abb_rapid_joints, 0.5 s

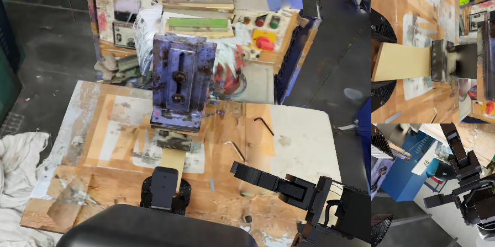R joints -84 -73 115 -110 64 -5 -52, 385 -95 207, 17 98 9, -57 2 82, 88. L joints 2 15 -39 -127 39 42 62, 422 39 29, 84 2 -54, 3 -100 0, 60. Camera -6 -10 841, 60 3 -80, 15 -99 7
T_ROB_R: MoveAbsJ [-83.8,-72.6,115.0,-109.9,63.6,-5.4,-51.5], vmax, fine, tool0;
T_ROB_R: g_MoveTo 88.4;
T_ROB_L: MoveAbsJ [2.1,14.9,-38.7,-127.0,38.5,42.5,62.2], vmax, fine, tool0;
T_ROB_L: g_MoveTo 59.5;

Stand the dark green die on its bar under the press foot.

T_ROB_R: g_MoveTo 89.2;
T_ROB_L: MoveAbsJ [-9.4,13.3,-36.9,-116.4,44.1,42.3,60.4], vmax, fine, tool0;
T_ROB_L: g_MoveTo 45.2;
